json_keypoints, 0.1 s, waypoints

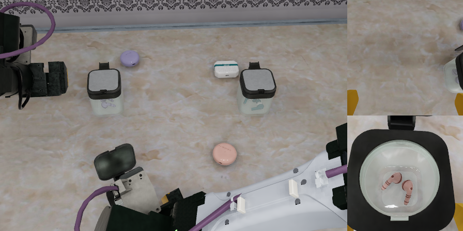R 165 51 54, 62 26 -74, 45 -89 6, 93. L 424 263 151, 70 1 -72, 2 -100 0, 93. Camera -120 5 703, 62 -3 -78, -5 -100 0
{"right": {"points": [90.2, 19.5, 142.6, 139.5, 101.2, 50.6, 189.9, 0.6, 57.3]}, "left": {"points": [340.3, 261.7, 237.4, 424.6, 206.8, 151.1, 422.7, 319.5, 151.2]}}

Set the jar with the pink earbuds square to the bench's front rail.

{"right": {"points": [115.4, 35.2, 146.9, 174.0, 106.1, 60.0, 208.1, 33.2, 60.8]}, "left": {"points": [340.8, 260.7, 237.8, 424.8, 206.1, 151.1, 422.3, 318.7, 150.9]}}
